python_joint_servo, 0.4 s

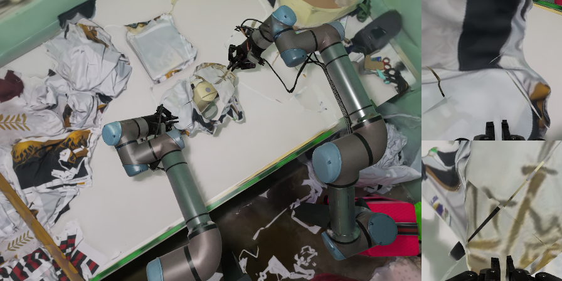R joints 79 -43 45 -87 -52 41, 827 -154 221, 5 61 -79, 78 47 41, 9. L joints 82 -45 61 -108 -133 -58, 773 144 175, -5 -68 -73, -78 48 -39, 10. Camera 466 179 1518, 12 -8 -99, -53 -85 1
right.servo_j([1.385, -0.742, 0.783, -1.517, -0.904, 0.711])
right.gripper.move(0.009)
left.servo_j([1.431, -0.790, 1.059, -1.888, -2.326, -1.021])
left.gripper.move(0.010)

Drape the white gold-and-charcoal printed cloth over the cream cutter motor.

right.servo_j([1.387, -0.740, 0.773, -1.512, -0.910, 0.714])
right.gripper.move(0.036)
left.gripper.move(0.000)
